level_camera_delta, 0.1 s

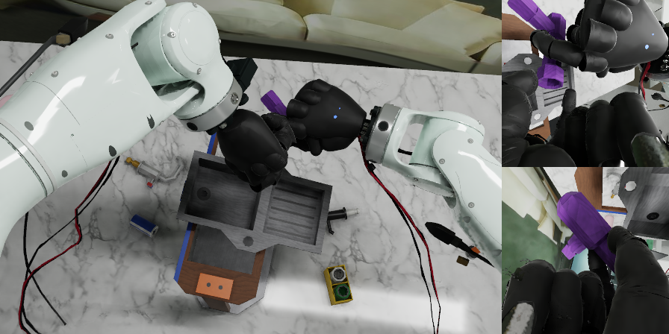R 52 744 327, -59 78 -19, 63 29 -72, 21, tips 18 -134 186, 13 -161 183, -10 -138 116, 10 -132 107, 20 -121 92. L 28 693 285, 8 90 44, 65 28 -71, 43, tips -11 128 194, -6 181 199, -10 135 108, 3 134 100, 19 124 93. Camera 1122, 0 94 34, 100 0 0

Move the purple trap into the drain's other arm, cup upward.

R500500500500500500479t500500500i500500500r500500500 L500511502502500500502t500500500i500500500
